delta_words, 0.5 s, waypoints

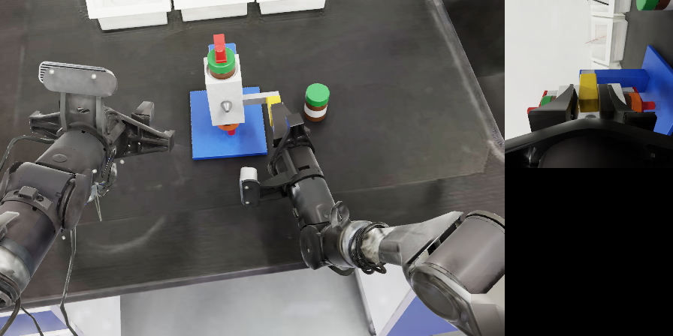R 39 691 525, -31 0 95, -1 100 -1, 20. L -167 564 441, 13 50 86, -99 -1 16, 52. Camera 819, 0 85 53, 100 0 0

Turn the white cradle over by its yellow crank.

R left 3 down 20 tipnear 2 cw 11 tipleft 14 close 3 L tipaway 0 open 1
